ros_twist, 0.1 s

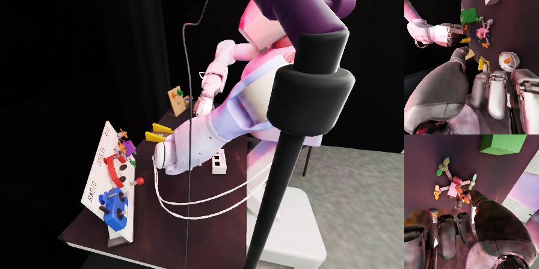R 343 19 114, 12 -22 -97, -58 -81 11, 14, tips -48 -78 196, -45 -99 196, -28 -75 101, -8 -76 93, 11 -84 84. L 416 247 139, -35 -82 -45, 79 -1 -61, 56, tips -54 63 198, -53 132 197, -28 79 96, -7 80 91, 13 87 82. Camera 236 816 597, 12 -82 -55, -99 -15 0

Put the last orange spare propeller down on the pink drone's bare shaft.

right_twist: {linear: {x: -0.002, y: 0.054, z: -0.037}, angular: {x: 0.09, y: -0.05, z: 0.07}}
right_gripper: {position: 0.007}
right_thumb: {thumb_x: 0.000, thumb_y: 0.000, thumb_z: 0.000}
right_index: {index_x: 0.000, index_y: 0.000, index_z: 0.000}
right_middle: {middle_x: 0.000, middle_y: 0.000, middle_z: 0.000}
right_ring: {ring_x: 0.000, ring_y: 0.000, ring_z: 0.000}
right_little: {little_x: 0.000, little_y: 0.000, little_z: 0.000}
left_twist: {linear: {x: -0.003, y: -0.050, z: 0.010}, angular: {x: 0.11, y: -0.12, z: -0.33}}
left_gripper: {position: 0.056}
left_thumb: {thumb_x: 0.000, thumb_y: 0.000, thumb_z: 0.000}
left_index: {index_x: 0.000, index_y: 0.000, index_z: 0.000}
left_middle: {middle_x: 0.000, middle_y: 0.000, middle_z: 0.000}
left_ring: {ring_x: 0.000, ring_y: 0.000, ring_z: 0.000}
left_little: {little_x: 0.000, little_y: 0.000, little_z: 0.000}
